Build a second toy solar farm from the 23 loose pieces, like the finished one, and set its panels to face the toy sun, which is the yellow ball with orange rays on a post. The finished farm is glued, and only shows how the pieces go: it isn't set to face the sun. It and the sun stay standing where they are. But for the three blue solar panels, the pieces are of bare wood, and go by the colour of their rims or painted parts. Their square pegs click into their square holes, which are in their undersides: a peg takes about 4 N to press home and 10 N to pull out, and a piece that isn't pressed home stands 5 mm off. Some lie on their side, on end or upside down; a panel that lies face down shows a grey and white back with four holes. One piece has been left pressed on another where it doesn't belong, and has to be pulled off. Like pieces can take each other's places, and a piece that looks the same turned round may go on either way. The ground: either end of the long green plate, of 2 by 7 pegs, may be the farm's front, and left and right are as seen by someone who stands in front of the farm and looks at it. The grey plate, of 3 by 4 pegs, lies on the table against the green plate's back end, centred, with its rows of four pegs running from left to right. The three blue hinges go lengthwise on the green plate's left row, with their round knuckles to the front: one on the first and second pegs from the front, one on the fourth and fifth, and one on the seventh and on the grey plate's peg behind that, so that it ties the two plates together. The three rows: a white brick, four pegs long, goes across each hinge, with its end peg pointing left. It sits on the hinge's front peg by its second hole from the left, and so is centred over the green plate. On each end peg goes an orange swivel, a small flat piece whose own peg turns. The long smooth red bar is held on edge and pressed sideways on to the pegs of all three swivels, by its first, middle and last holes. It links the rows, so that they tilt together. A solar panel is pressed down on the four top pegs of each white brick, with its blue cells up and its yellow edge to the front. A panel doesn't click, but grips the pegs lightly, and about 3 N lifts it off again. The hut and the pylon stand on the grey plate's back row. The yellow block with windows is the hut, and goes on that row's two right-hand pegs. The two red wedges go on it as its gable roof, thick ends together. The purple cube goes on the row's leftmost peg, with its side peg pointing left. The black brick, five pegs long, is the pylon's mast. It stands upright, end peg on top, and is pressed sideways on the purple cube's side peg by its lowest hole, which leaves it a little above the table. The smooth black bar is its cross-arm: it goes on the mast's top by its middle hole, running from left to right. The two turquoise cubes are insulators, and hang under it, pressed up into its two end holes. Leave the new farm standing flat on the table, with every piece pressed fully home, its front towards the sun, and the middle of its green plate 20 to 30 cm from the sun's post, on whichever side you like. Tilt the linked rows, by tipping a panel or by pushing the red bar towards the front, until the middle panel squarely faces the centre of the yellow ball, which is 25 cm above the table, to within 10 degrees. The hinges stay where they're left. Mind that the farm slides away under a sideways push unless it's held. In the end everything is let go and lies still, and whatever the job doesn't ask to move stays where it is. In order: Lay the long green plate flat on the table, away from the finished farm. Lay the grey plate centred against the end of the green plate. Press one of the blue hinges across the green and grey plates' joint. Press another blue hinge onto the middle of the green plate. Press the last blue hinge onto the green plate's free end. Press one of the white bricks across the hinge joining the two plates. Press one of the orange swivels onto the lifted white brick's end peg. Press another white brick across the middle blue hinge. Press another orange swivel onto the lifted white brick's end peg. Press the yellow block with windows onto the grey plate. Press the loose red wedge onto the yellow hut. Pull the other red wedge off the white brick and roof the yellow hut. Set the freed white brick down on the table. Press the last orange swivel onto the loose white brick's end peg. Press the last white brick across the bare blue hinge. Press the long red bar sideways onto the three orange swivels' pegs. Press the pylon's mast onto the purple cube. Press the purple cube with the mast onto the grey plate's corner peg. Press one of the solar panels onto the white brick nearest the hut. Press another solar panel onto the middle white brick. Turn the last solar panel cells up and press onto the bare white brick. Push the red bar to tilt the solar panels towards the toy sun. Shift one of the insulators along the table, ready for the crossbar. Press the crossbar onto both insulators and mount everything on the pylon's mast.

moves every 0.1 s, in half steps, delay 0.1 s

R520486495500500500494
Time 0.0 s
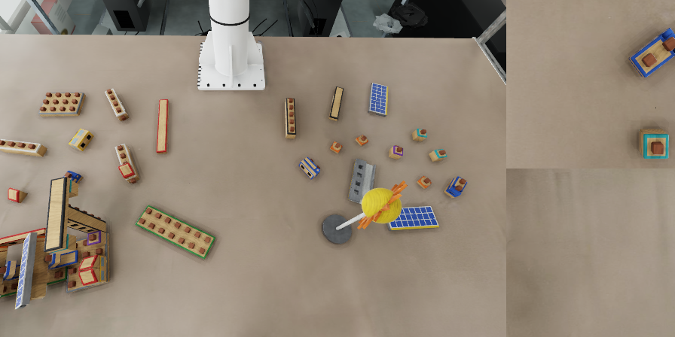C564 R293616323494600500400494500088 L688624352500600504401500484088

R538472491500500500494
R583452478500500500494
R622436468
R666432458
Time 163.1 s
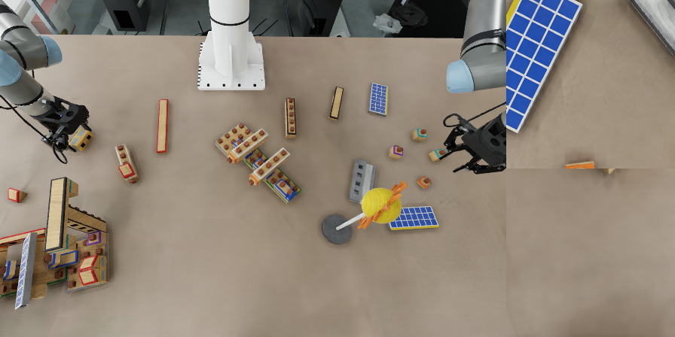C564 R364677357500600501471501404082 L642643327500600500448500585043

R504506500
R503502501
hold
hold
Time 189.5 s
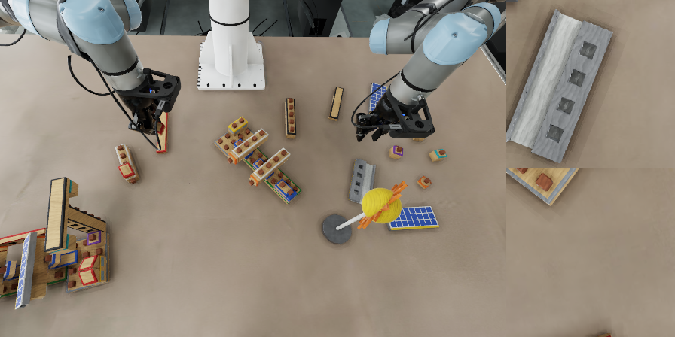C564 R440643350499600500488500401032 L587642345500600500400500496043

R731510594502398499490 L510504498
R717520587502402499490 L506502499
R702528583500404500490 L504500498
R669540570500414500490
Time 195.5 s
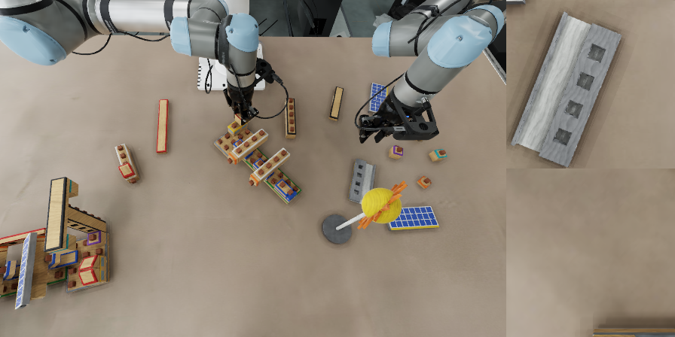C564 R495664375499600500568501426032 L588642344500600500400500495043

R496506500
R496506500
R496506500
R494508501
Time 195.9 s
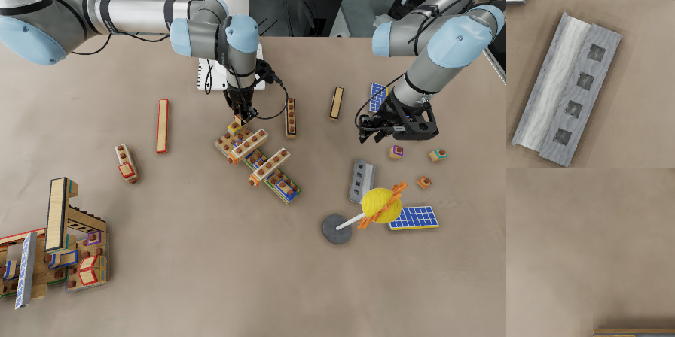C564 R495664375500600500568500426032 L588642344500600500400500495043

R494508501
R494508501
R494508501
R500500500
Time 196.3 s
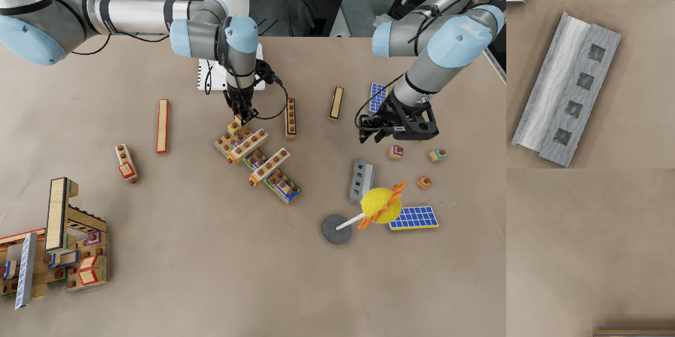C564 R495665375500600500568500426032 L588642344500600500400500495043

hold
R500498500
R500496500
R498494501
R498494501
R500494500
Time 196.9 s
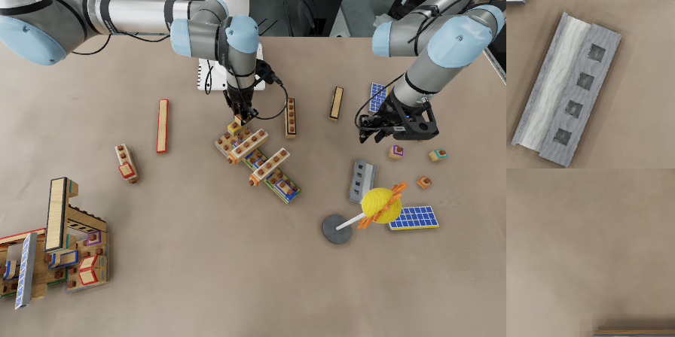C564 R495665375499600500568501426032 L588642344500600500400500495043

R500492500
R502492499
R502492499
R502494499
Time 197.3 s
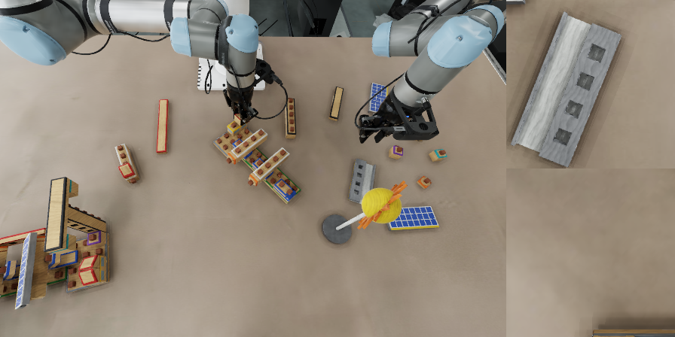C564 R494664375499600500568501426032 L588642344500600500400500495043

R502496499
R502496499
R502496499
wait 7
R500506500
R500510500
R500510500
R500510500
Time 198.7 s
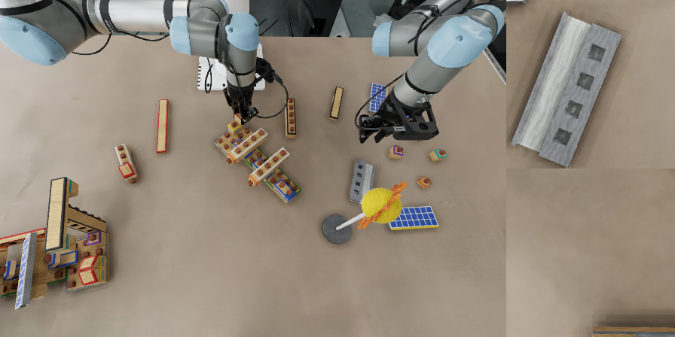C564 R495664375499600500568501426032 L588642344500600500400500495043

R498508501499500498514
R498506501500500500511
R498504501500500500511
R496504502500500500511
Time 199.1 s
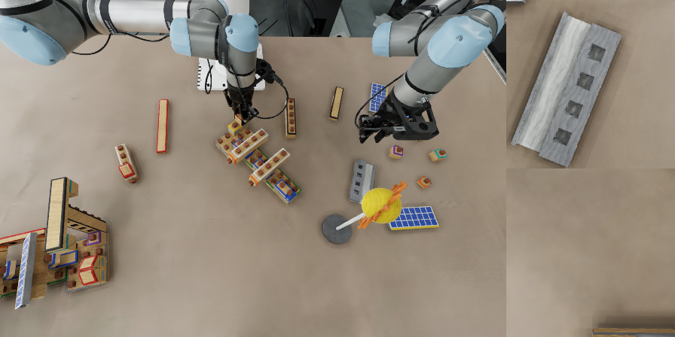C564 R495664375500600500568500427032 L588642344500600500400500495043

R496482502500500500511
R497458504
R498436501500504500507
R498422501500506500507
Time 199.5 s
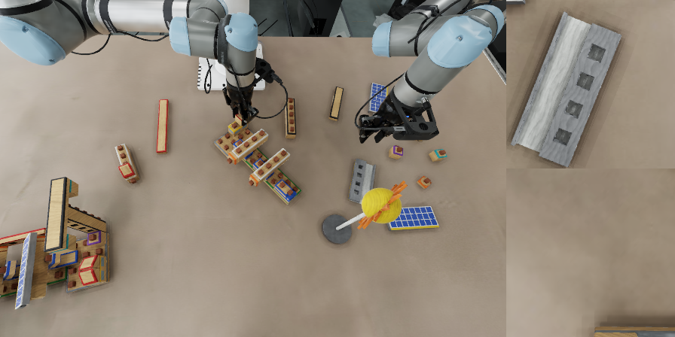C564 R494663375500600500568500426043 L588642344500600500400500495043

R471424485500528500507
R444430471500550500507
R394440451498576501500
R353450433499594503500
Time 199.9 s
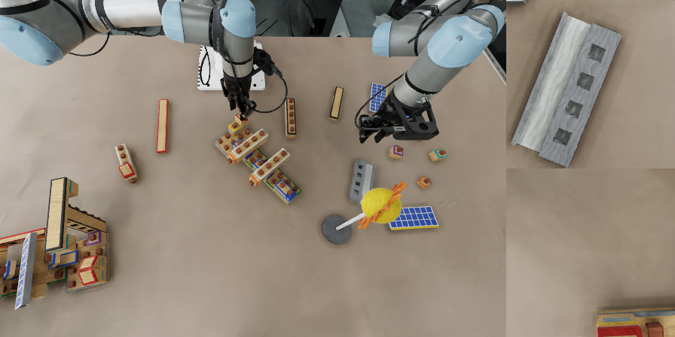C564 R492655374500600500560500420050 L588642344500600500400500495043

R322458419499606503500
R302462410498612501500
R292468407498614501500
R285470403498614501500
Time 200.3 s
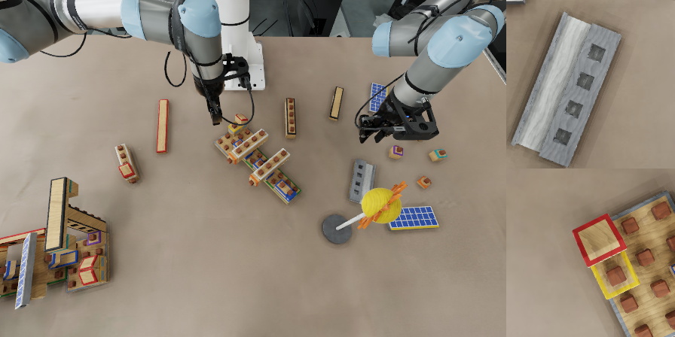C564 R472650365498600500523500403050 L588642344500600500400500495043

R284474401497614499500
R283478402499614498500
R287482402499614498500
R290484403499614498500
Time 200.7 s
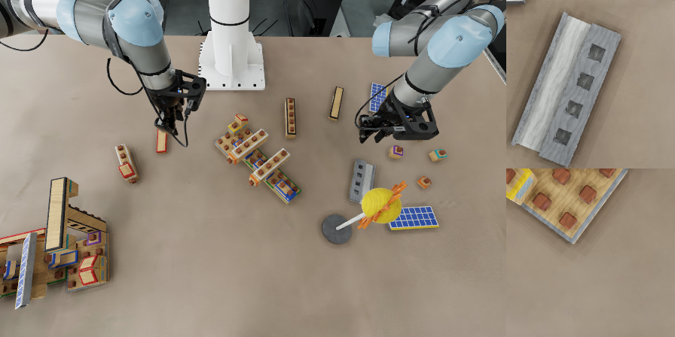C564 R446648353498600500476499403050 L588642344500600500400500495043

R303488408498608496500
R319492413498602496500
R347498425500592496500
R372504435500584496500
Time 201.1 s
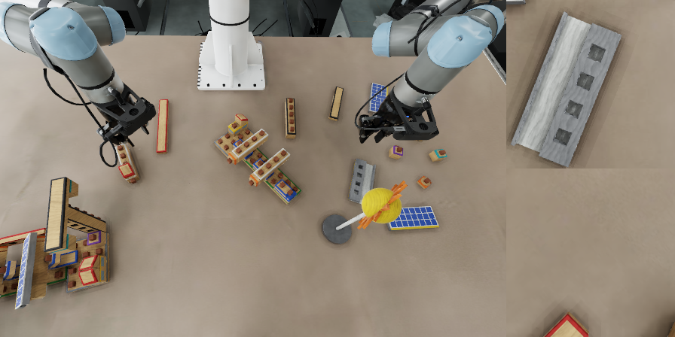C564 R422647342499600500435499424050 L588642344500600500400500495043

R408510451501568497500
R436512464501554497500
R462508476501536497500
R480504485499522498500
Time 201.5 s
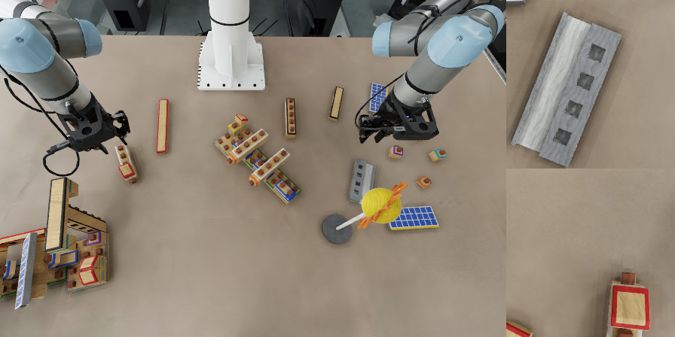C564 R410648335500600500416500446050 L588642344500600500400500495043

R489502492500512500500
R496500495
hold
hold
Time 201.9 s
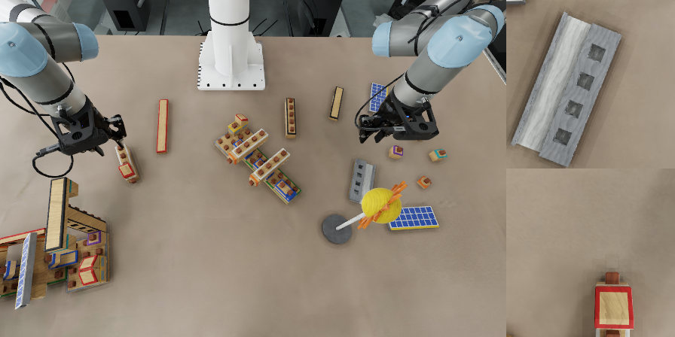C564 R408649334500600500412500452050 L588642344500600500400500495043

hold
R501496497
hold
hold
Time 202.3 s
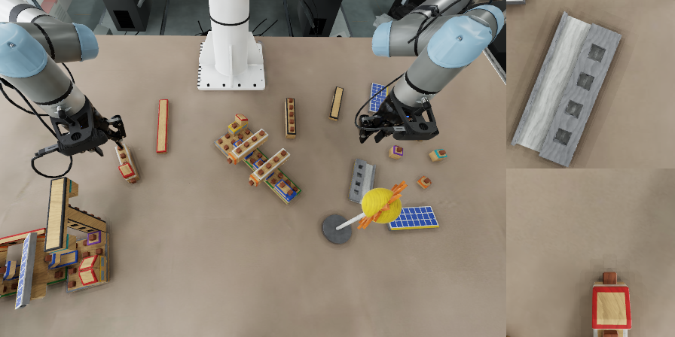C564 R407648334500600500412500453050 L588642344500600500400500495043

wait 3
R508520489
R516538477
R526568461
R531594450
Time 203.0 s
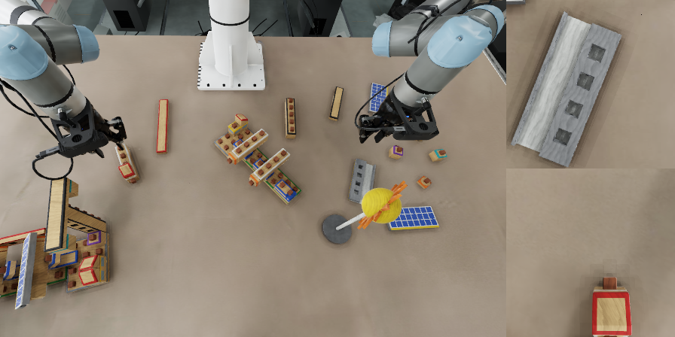C564 R408650332500600500412500453050 L588642344500600500400500495043

R527602458
R520606468
R512592483
R507578492
